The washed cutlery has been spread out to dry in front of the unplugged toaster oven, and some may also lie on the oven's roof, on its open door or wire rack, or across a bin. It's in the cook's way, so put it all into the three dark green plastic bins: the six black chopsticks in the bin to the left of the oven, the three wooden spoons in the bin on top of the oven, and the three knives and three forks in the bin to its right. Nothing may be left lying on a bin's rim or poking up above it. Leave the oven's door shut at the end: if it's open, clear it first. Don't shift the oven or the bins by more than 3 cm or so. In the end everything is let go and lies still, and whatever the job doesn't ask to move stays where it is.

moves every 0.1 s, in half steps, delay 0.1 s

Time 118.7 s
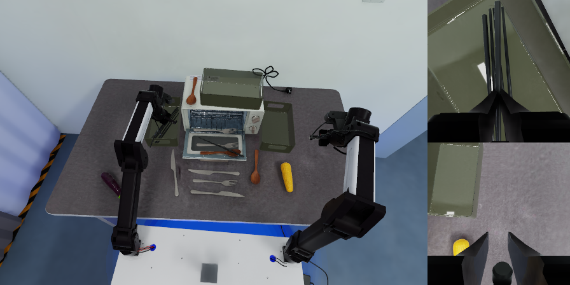C559 R616687365503588547600501494024 L445730414512596525587502450005

L497516503499498502496
L498514506
L496516505499498502496
L496512505
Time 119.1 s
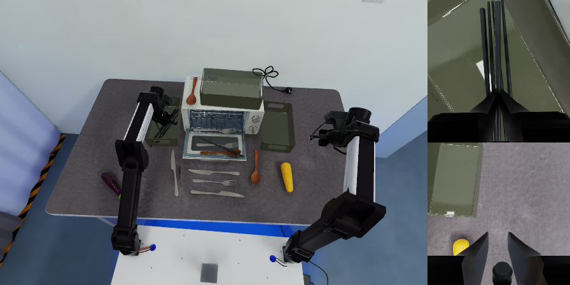C559 R616687365503588547600501494024 L445732414512596524587502450005

L497508503
L497502503
L496500505
L496500505
L498500506
L499500504
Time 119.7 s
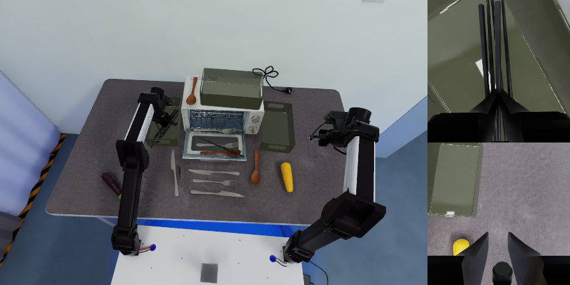C559 R616687365503588547600501494024 L445733414512597523587501450005

L497502503
L496502502
L496498505
L498498506
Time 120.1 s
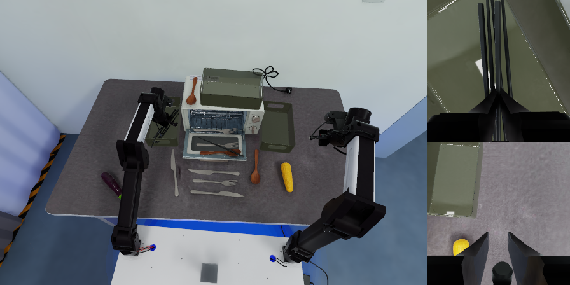C559 R616687365503588547600501494024 L445734414512597523587501450005

L498496506
L497500503
L497500503
L498498506
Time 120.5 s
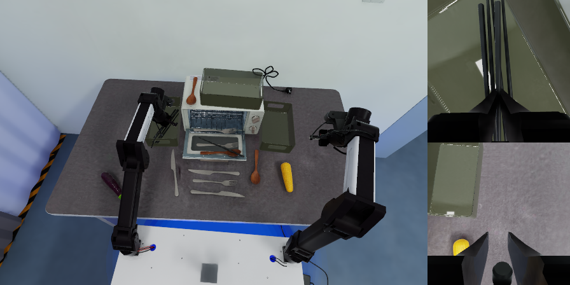C559 R616687365503588547600501494024 L445734414512597523587501450005

L498496506
L496498505
L497500503
L498496506
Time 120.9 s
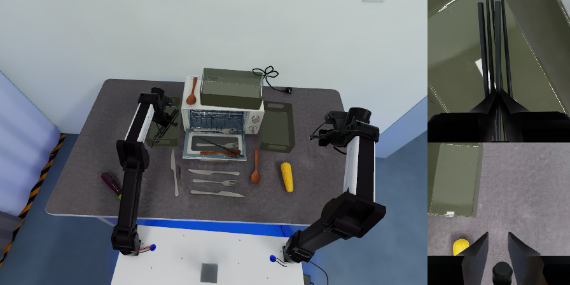C559 R616687365503588547600501494024 L445734414512597523587501450005

L498496506
L498496506504498501526
L498496506504498501526
L498496506503498503518
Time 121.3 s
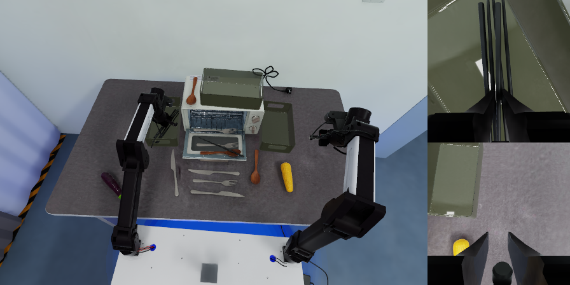C559 R616687365503588547600501494024 L445734414512597523587501451027

L498496506
L496496505
L495502503
L495502503
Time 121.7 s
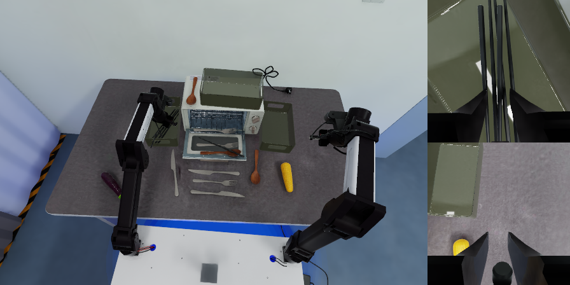C559 R616687365503588547600501494024 L445733414512596524587501451029

L498486499502502501500
L501474493504506501500
L512450476508518499500
L521428468516528500500
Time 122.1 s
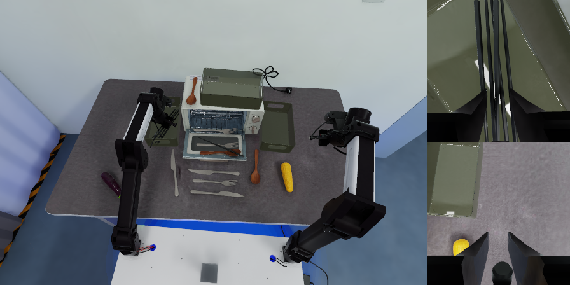C559 R616687365503588547600501494024 L445731410513597522585500448029

L529424467520534498500
L533432465518536500500
L533444463517536501500
L534450461517536501500
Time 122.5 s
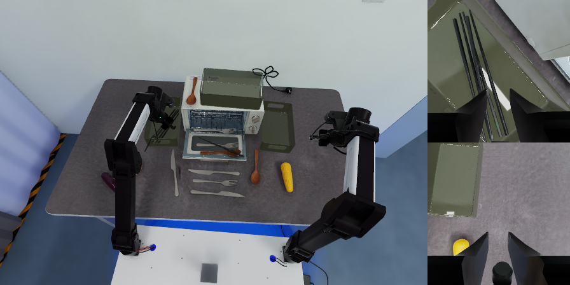C559 R616687365503588547600501494024 L450720404519594527574504433029

L540454460517536501500
L544456461517536501500
L550462461517536501500
L552466462516534503500
